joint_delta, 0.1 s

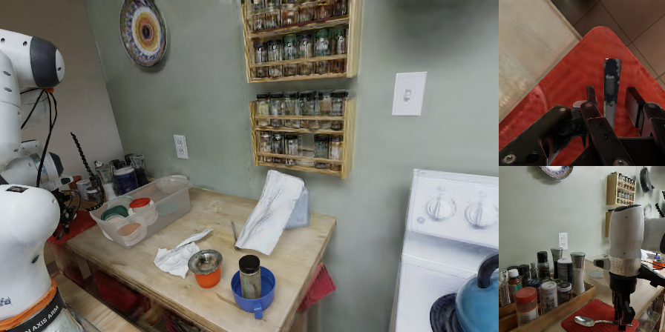R joints 28 23 33 -133 -26 151 33, 227 459 15, -1 0 -100, -75 67 0, 34. Camera -64 -598 518, 78 52 -35, 53 -85 -8

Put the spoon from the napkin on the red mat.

R459441552493565458453501
